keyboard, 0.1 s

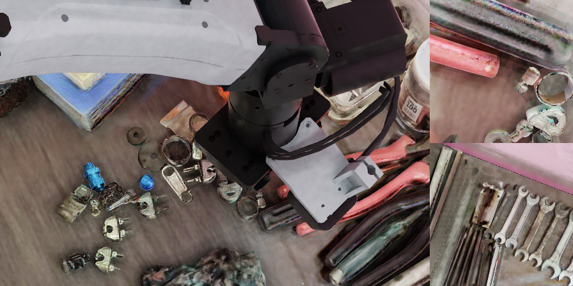R 257 502 80, 29 89 35, 77 0 -64, 98. L 32 776 307, 0 100 1, -69 1 -72, 35. Camera 819, -1 92 38, 100 1 0

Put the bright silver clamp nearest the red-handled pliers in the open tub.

L> w1 x1
